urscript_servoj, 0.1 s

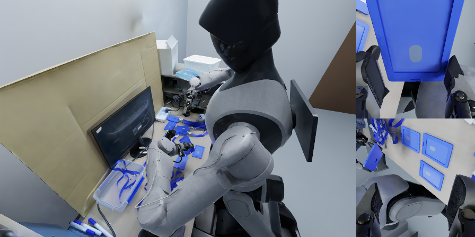R joints -47 -4 30 -90 44 -20 66, 323 -327 187, 7 79 -61, 6 -61 -79, 75. L joints 37 -58 -11 -100 -4 -8 -53, 221 -61 142, -36 -71 -61, -66 -27 70, 65. Camera 72 552 856, 26 -75 -61, -94 -33 0
servoj([-0.8218, -0.0678, 0.5272, -1.5770, 0.7624, -0.3422, 1.1452]) # right
rq_move(96) # right
servoj([0.6401, -1.0039, -0.1926, -1.7463, -0.0743, -0.1451, -0.9237]) # left
rq_move(118) # left

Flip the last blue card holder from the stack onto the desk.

servoj([-0.8191, -0.0660, 0.5292, -1.5738, 0.7614, -0.3408, 1.1461]) # right
rq_move(95) # right
servoj([0.5771, -1.0343, -0.1218, -1.8068, 0.0709, -0.0703, -0.9940]) # left
rq_move(131) # left
